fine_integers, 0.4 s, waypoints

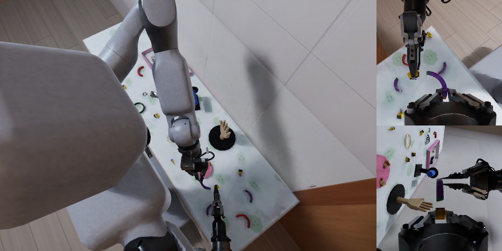R 245 -172 242, 55 82 -16, -11 26 96, 18. L 213 -112 227, -5 -46 -89, -82 53 -23, 9. Camera 107 -174 1105, 21 31 -93, 83 -56 0
24498,-17221,24194,3675,20315,16011,1835,21324,-11189,22714,12838,-25100,5769,921

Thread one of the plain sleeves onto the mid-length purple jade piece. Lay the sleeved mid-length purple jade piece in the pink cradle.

24346,-17216,24103,3685,20370,16007,0,21952,-11520,22837,12781,-25122,5791,0
